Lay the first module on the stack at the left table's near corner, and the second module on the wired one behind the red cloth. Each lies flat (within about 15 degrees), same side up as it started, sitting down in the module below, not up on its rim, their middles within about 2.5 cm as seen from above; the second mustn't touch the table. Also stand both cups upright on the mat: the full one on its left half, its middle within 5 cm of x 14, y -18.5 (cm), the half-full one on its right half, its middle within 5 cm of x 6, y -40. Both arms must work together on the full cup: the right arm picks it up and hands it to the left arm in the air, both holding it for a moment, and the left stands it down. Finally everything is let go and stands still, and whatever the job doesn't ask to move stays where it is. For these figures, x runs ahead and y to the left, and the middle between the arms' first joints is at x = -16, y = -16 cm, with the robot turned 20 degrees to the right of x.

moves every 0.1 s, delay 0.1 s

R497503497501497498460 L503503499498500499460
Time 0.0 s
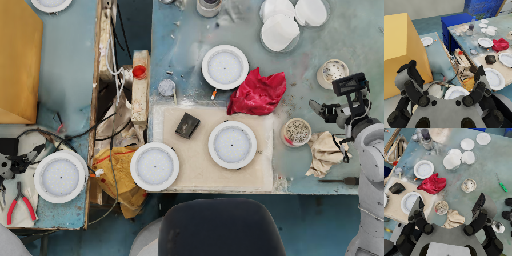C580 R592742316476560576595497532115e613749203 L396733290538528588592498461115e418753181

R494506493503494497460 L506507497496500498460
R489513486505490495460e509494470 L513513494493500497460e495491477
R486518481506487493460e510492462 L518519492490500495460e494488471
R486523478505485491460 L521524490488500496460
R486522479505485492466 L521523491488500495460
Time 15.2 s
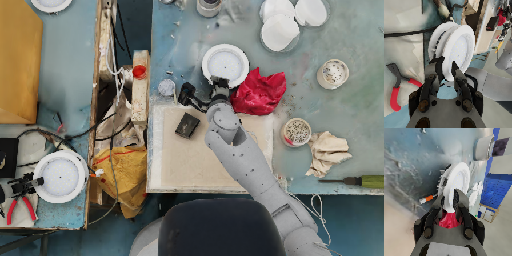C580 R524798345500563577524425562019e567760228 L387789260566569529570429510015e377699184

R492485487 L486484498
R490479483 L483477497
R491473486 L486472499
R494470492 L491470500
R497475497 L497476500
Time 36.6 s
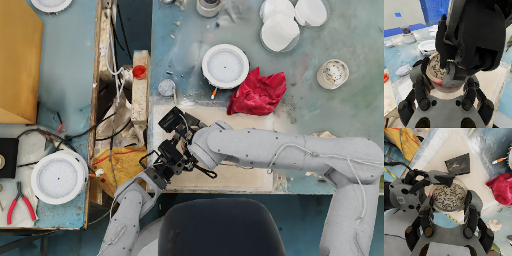C580 R504781289481596518568500573075e592712264 L507778291573510568568499427074e437756173

L499500500500500500460
L499500500500500500460
hold
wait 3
R500501499500501500523
R500501499500501500523
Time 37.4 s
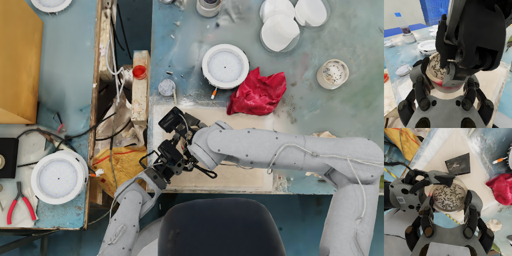C580 R504781289481596518569500573077e592712264 L506778291573510567568498426074e436756173

R500500500500500500519
hold
hold
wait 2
R500496500497500503500
R500492501495500506500
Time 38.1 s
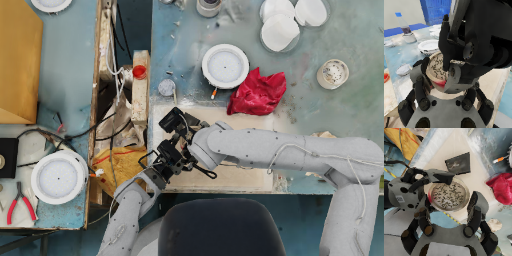C580 R504780288480597516568502573096e593712264 L506778291573510568568499427074e436756173

R503484504491501510500
R505479506488501512500
R515483517492502508500e520491493 L501500500
R524490524497502503500e517486495 L501501500
R529494527501502500500 L500502500
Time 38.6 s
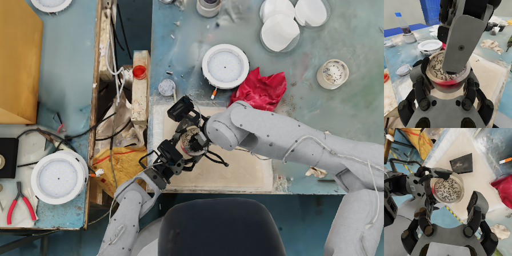C580 R508773292466594503566521572096e601711260 L506779291573510568568499427074e436756173

R530495525501503499500 L500503500
R532498521501504499500 L500504500
R533499520501505499500 L500504500
R534501518501505499500 L499505500
R535501517501506499500 L498505500
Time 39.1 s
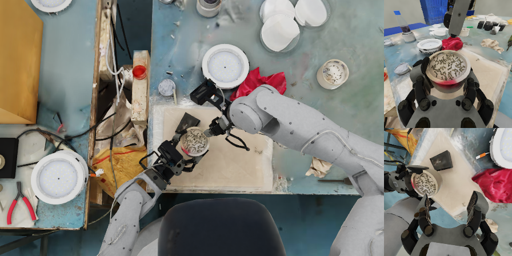C580 R523772302468594507570519569096e609708256 L506780290573509568568498427074e436756173

R536502516502506499500 L496505497
R535502516502506499500 L493504495
R535502515502506499500e516492489 L491505492
R535502515502506499500e514492489 L490504492
R536502515501506498500 L490503492
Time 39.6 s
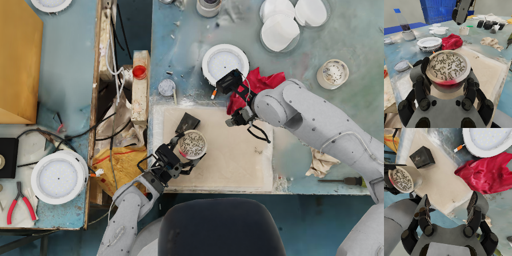C580 R540774309470595512577516562096e616706250 L504783288573510568568498427074e434755171

R535503516501506498500 L490502492
R535503515502506499500 L490502492
R535503515502506499500 L491502491
R536503515501506499500 L491502491
R535503515501506499500 L491502491
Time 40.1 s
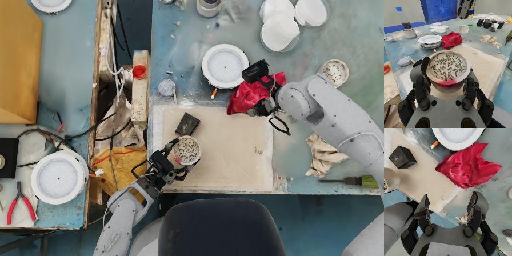C580 R556775316474595517582513555096e622705245 L499784283573510568568498427074e431753168

R536503515502506498500 L490503492
R535503514502506498500 L490503492
R535504514501506499500 L490503492
R535504514501506499500 L491503491
R536504514501506499500 L491504492
